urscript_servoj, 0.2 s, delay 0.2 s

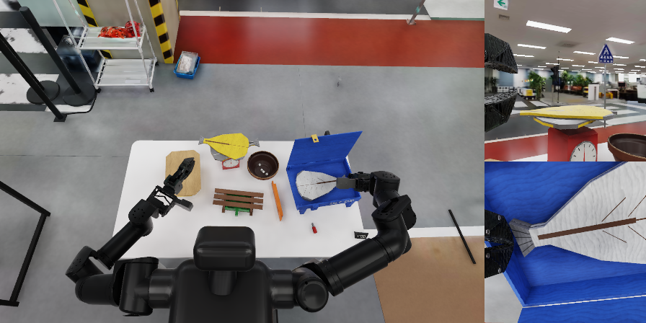R joints 64 -116 -18 -68 -26 -12 14, 535 -581 121, 53 -1 -85, 84 -1 53, 0. L joints -9 54 -34 -108 -43 5 10, 560 168 238, 87 -50 1, 0 -1 -100, 25. Camera -88 -32 1374, 49 -2 -87, 0 -100 2
servoj([1.1126, -2.0313, -0.3194, -1.1896, -0.4573, -0.2018, 0.2530]) # right
rq_move(255) # right
servoj([-0.1539, 0.9358, -0.5880, -1.8833, -0.7519, 0.0843, 0.1817]) # left
rq_move(188) # left

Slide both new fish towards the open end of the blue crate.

servoj([1.0449, -2.0116, -0.2893, -1.3394, -0.4084, -0.1216, 0.2151]) # right
rq_move(254) # right
rq_move(186) # left
